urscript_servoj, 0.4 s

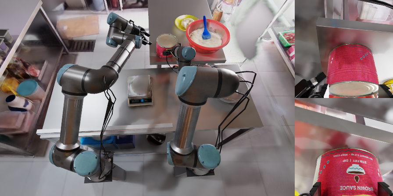R joints 80 -60 105 -182 -71 -17, 769 -205 164, 74 21 -64, -28 96 0, 88. L joints 69 -40 52 -130 -134 54, 814 -59 234, 7 -77 -63, 100 9 1, 79. Camera -113 -4 1056, 48 -1 -88, -5 -100 -2
servoj([1.4021, -1.0521, 1.8298, -3.1713, -1.2391, -0.2935]) # right
rq_move(0) # right
servoj([1.2103, -0.6926, 0.8989, -2.2627, -2.3374, 0.9375]) # left
rq_move(25) # left

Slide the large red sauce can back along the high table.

servoj([1.4443, -0.9884, 1.7232, -3.1459, -1.3210, -0.2166]) # right
servoj([1.2207, -0.7336, 0.9263, -2.2396, -2.3422, 0.9502]) # left
rq_move(232) # left
